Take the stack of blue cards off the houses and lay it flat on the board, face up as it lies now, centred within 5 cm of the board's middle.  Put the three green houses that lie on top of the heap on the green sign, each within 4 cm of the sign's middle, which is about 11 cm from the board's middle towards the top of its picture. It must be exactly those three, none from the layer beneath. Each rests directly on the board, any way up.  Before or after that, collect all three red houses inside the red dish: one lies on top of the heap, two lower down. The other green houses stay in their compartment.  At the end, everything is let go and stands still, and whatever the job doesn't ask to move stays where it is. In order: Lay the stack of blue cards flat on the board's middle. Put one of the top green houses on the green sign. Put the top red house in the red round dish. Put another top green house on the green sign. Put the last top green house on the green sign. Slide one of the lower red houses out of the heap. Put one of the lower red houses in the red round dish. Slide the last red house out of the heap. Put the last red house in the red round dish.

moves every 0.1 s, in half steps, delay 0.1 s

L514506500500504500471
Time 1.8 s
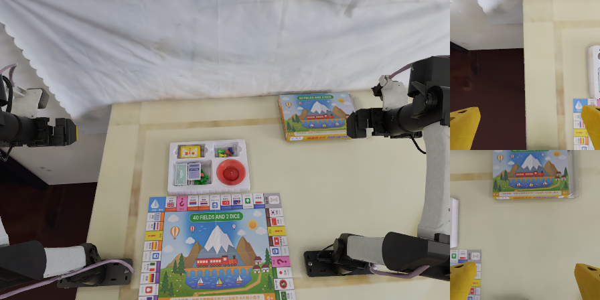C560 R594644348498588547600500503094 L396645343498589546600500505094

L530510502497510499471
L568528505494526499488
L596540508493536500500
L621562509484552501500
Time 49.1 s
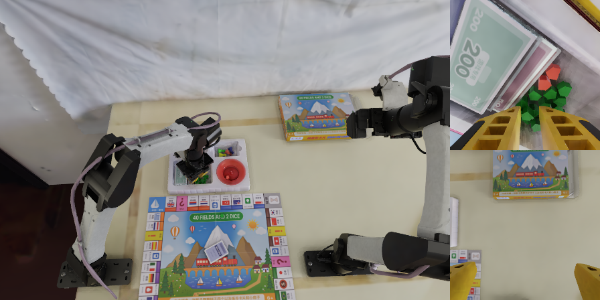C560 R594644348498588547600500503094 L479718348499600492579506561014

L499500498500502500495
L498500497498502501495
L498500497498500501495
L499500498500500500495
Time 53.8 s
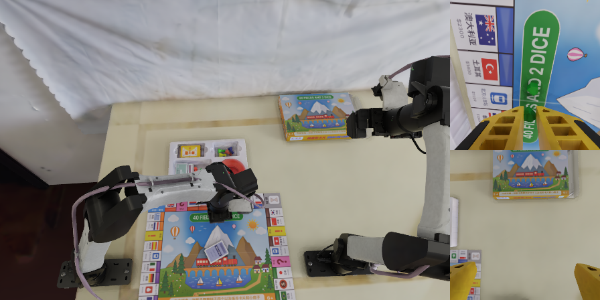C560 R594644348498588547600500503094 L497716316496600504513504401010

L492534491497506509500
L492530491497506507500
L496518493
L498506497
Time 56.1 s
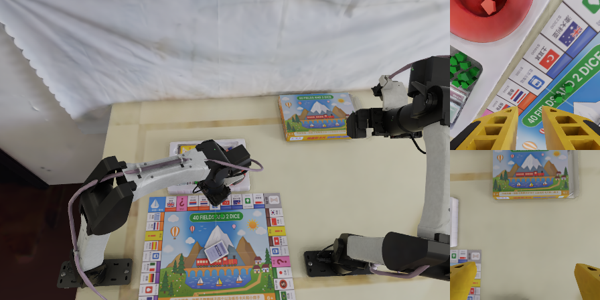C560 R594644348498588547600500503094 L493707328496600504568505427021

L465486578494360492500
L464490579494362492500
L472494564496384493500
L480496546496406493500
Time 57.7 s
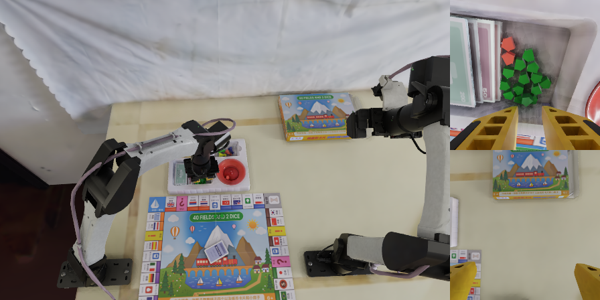C560 R594644348498588547600500503094 L485715345498600499598502519021

L493502504497492499500
L493500504497492499500
L493498504499494498500
L498498504
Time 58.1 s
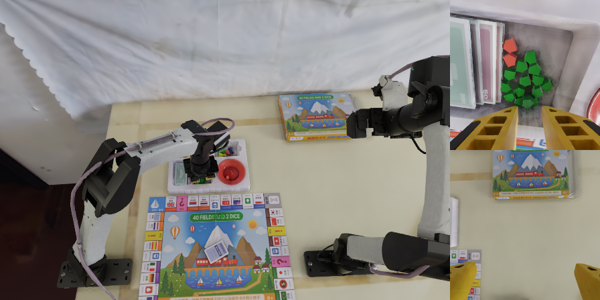C560 R594644348498588547600500503094 L484715346499600498598502521021

hold
hold
hold
L497500499
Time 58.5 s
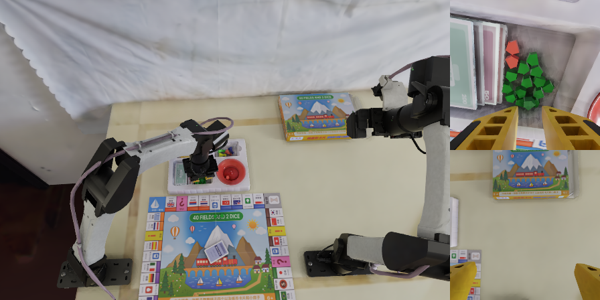C560 R594644348498588547600500503094 L484715346499600498597501523021

L496504501498500501500
L496508501
L496512501497500502500
L497516499
L498518501
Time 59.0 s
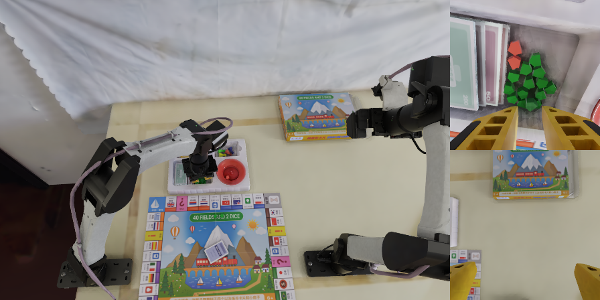C560 R594644348498588547600500503094 L483716346499600497597502523021

L499514503
L502510503
L502508503
L502506503
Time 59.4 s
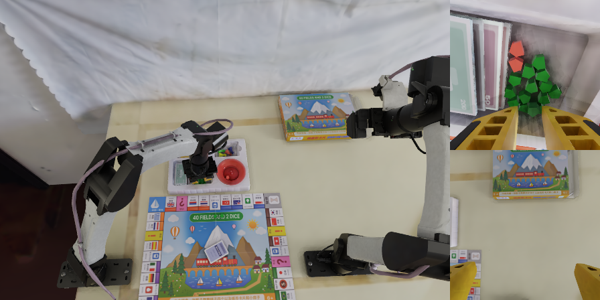C560 R594644348498588547600500503094 L483718346498600496597503524021

L502504503
L502504503
L502504503
L502504503
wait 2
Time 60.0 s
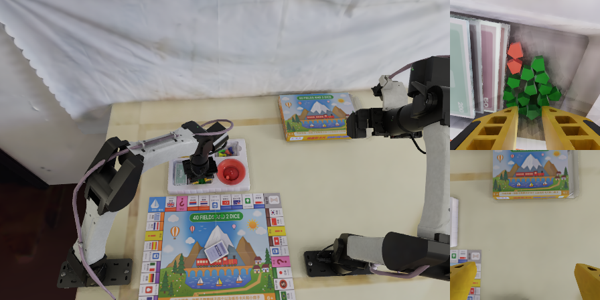C560 R594644348498588547600500503094 L483718346498600496597503524021

hold
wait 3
L501498502500500500495
L501498502500500500495
L501498502500500500492
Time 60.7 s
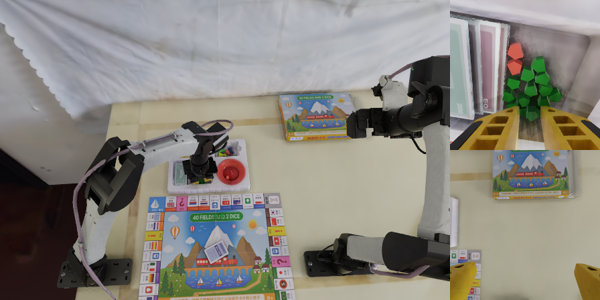C560 R594644348498588547600500503094 L483719346498600495597504524017

L501496502502500499493
L501496502502500499494
L501496502502500499495
L501496502502500499495
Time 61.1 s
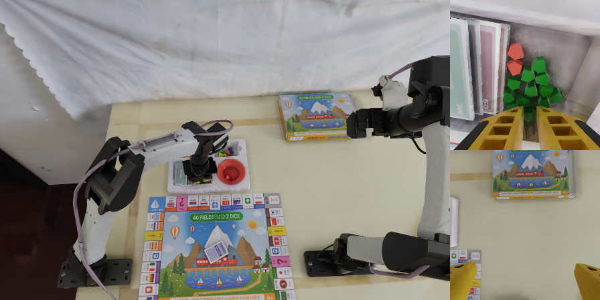C560 R594644348498588547600500503094 L483719346497600495597504524010

L501496502502500499495
L504488502503500498506
L505478504505500497500
L507460507507500493500
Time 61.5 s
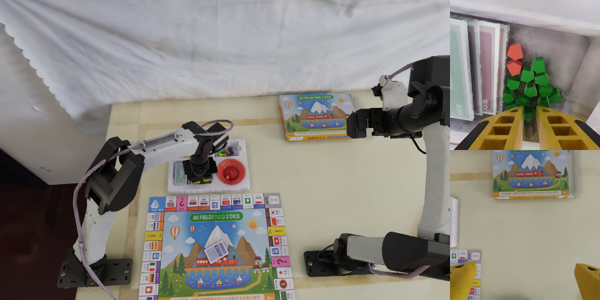C560 R594644348498588547600500503094 L483719346498600495597503524010

L509440511512500490500
L513424513516500485500
L514410514518500483500
L509428511514500486500
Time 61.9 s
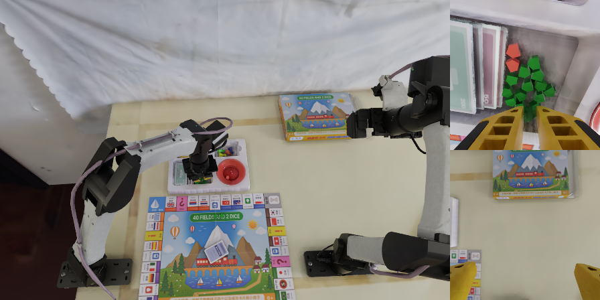C560 R594644348498588547600500503094 L484715347501600498597500524010

L507450507511500491500
L502468503507500496500
L501474502505500497500
L501474502505500497500
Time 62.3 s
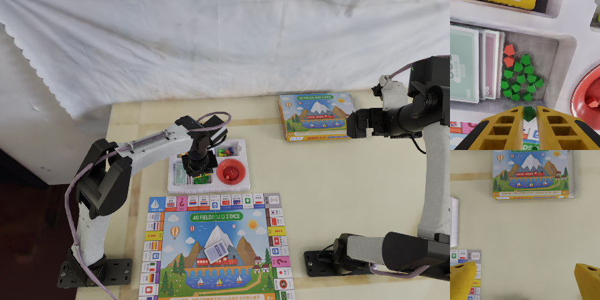C560 R594644348498588547600500503094 L485710348504600502597496524010

L502474503505500497500
L501476502505500497500
L501480502
L501488502
hold
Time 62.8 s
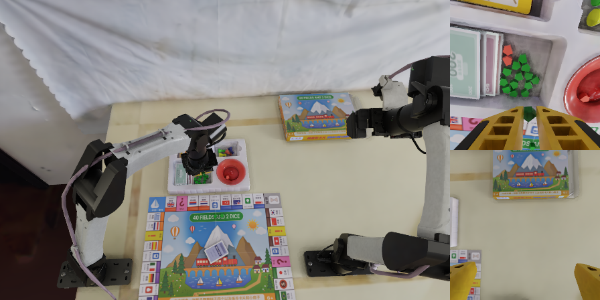C560 R594644348498588547600500503094 L485707348506600504597493523010

hold
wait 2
L504500488500512500500
L510500475500524500500
L513500451499554503500
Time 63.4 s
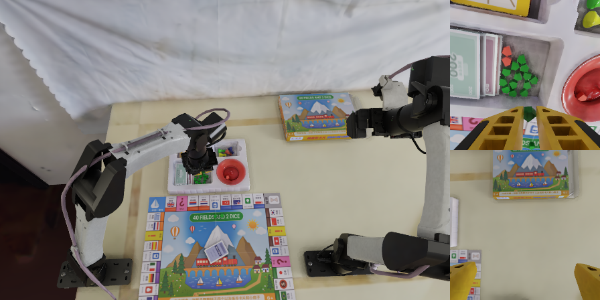C560 R594644348498588547600500503094 L485706348506600505597493522010

L516502430497580507500
L519510416496604508500
L515516414495618511500
L508520414493628512500
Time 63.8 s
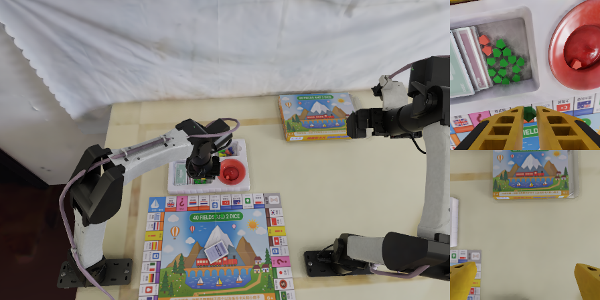C560 R594644348498588547600500503094 L489705341507600504599494485010

L506518415495634511500
L508514414497640509500
L507510412498642511500
L503518410498642511500
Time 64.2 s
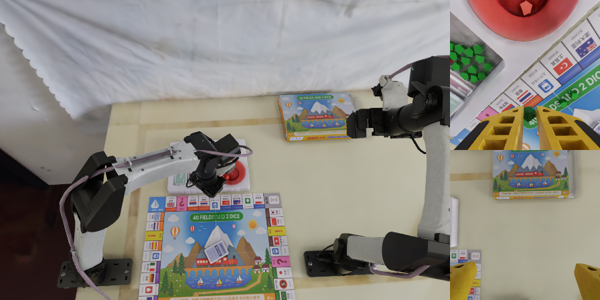C560 R594644348498588547600500503094 L492706329503600501570498428010

L499528412499640513500
L486554428495610515500
L480574444495582515500
L478574467496550512500
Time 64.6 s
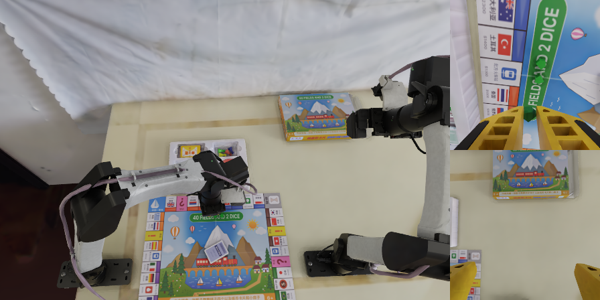C560 R594644348498588547600500503094 L492710317498600499514500401010

L477568477495532511500
L488556486497520507500
L495550489498514504500
L491544487496510505500
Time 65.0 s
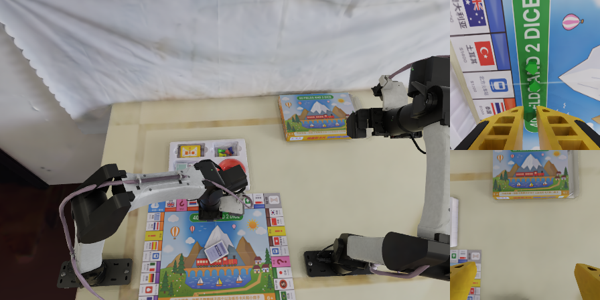C560 R594644348498588547600500503094 L492715316499600502499502400010

L486542483494508509500
L482540480492506510500
L485538481492504510500
L485538481492504510500
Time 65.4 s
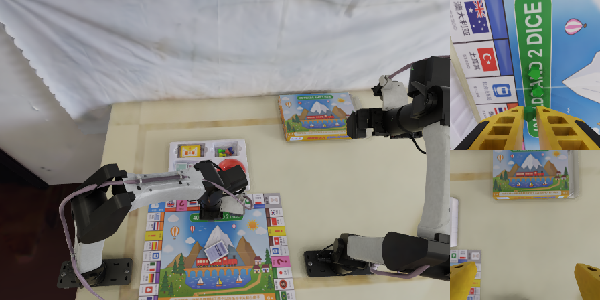C560 R594644348498588547600500503094 L493715317500600503497503400010

L485538481494504509500
L486532483494504509500
L491520487496502505500
L497508495
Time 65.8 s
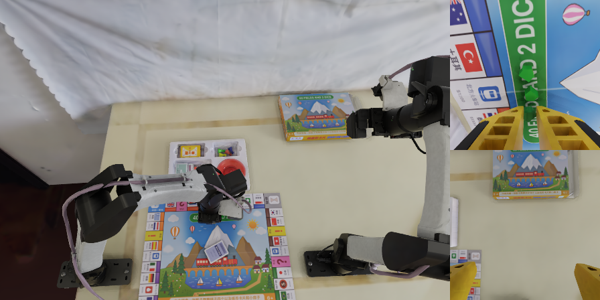C560 R594644348498588547600500503094 L491719315496600501496501400010

hold
hold
hold
L502498499500500500514
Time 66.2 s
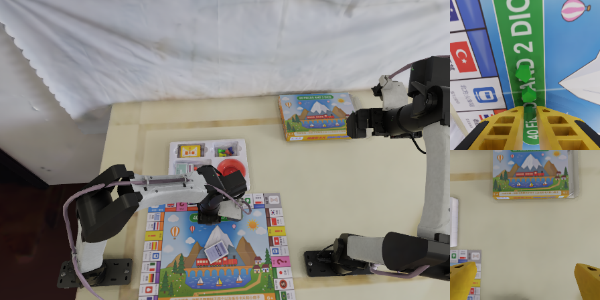C560 R594644348498588547600500503094 L491720315496600501495500400010

L502498499500500500508
L506482501501500494500
L511466505503500491500
L513452506507500486500
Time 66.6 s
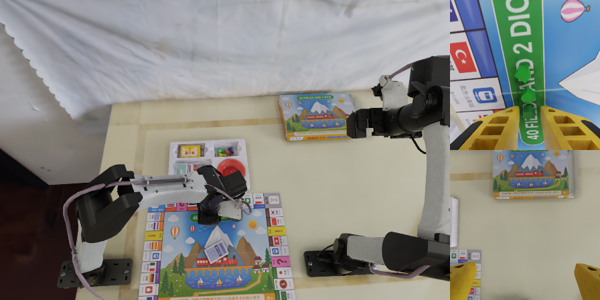C560 R594644348498588547600500503094 L491720315496600501495500400018

L517436508510500482500
L514418529508482480500
L509412547508462483500
L501422574506430487500
